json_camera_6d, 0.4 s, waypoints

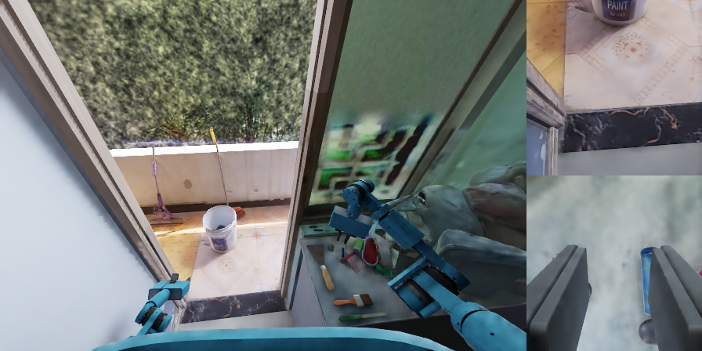R 350 281 792, -1 82 58, 87 29 -39, 23. L -421 535 914, -2 18 98, 100 0 2, 72. Base. Camera 742, -1 -82 -57
{"right": {"position": [0.350, 0.281, 0.792], "rotation": [0.487, -0.502, 0.715, 0.873, 0.287, -0.394], "gripper": 0.023}, "left": {"position": [-0.421, 0.535, 0.914], "rotation": [-0.006, -0.983, 0.184, 1.000, -0.003, 0.020], "gripper": 0.072}, "base": [0.000, 0.000, 0.000]}

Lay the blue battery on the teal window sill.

{"right": {"position": [0.357, 0.287, 0.787], "rotation": [0.412, -0.521, 0.747, 0.911, 0.231, -0.341], "gripper": 0.023}, "left": {"position": [-0.421, 0.535, 0.914], "rotation": [-0.006, -0.983, 0.184, 1.000, -0.002, 0.021], "gripper": 0.072}, "base": [0.000, 0.000, 0.000]}
